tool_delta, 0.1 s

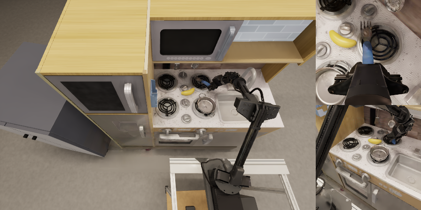R 283 695 452, -36 88 31, 68 2 74, 23. Camera 767, 0 90 44, 100 0 0

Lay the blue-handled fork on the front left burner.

R519463507504499488477
